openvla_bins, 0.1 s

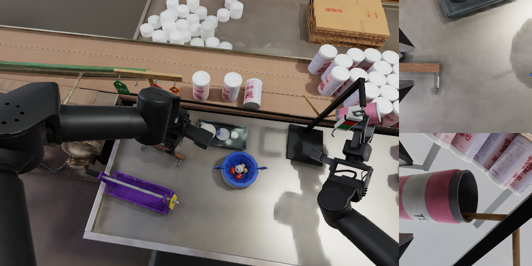R 518 -37 680, 34 -94 4, -70 -29 -65, 82. L -88 51 781, -4 52 85, -43 76 -48, 37. Camera 785, 0 -43 -90

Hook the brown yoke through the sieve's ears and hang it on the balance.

130 133 124 128 128 128 196 128 131 133 128 128 128 90
